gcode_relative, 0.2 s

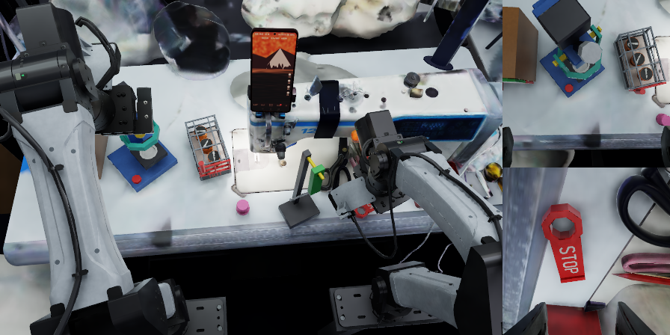R 218 -226 77, 20 -22 -95, 93 36 11, 45. L 274 254 313, 47 0 -88, 0 -100 0, 98. Camera -105 65 826, 47 -4 -88, -8 -100 0

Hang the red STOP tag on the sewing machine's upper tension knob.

T1 G91 G1 X-2.3 Y0.3 Z-2.3 A-0.3 B0.4 C0.8 S44.6
